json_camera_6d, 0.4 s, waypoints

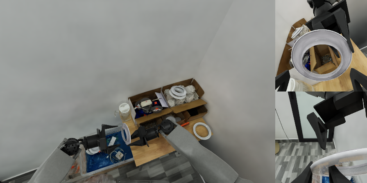R -45 260 693, -93 36 -3, -32 -78 54, 24. L -105 225 690, 89 -8 44, 14 99 -10, 89. Base. Camera 998, 0 -56 -83
{"right": {"position": [-0.045, 0.260, 0.693], "rotation": [-0.172, -0.510, -0.843, -0.315, -0.782, 0.538], "gripper": 0.024}, "left": {"position": [-0.105, 0.225, 0.690], "rotation": [0.426, -0.149, -0.893, 0.141, 0.985, -0.097], "gripper": 0.089}, "base": [0.000, 0.000, 0.000]}

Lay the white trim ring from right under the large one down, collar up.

{"right": {"position": [-0.046, 0.257, 0.693], "rotation": [-0.180, -0.500, -0.847, -0.313, -0.787, 0.531], "gripper": 0.000}, "left": {"position": [-0.105, 0.225, 0.690], "rotation": [0.422, -0.149, -0.894, 0.140, 0.985, -0.098], "gripper": 0.089}, "base": [-0.001, 0.000, 0.000]}
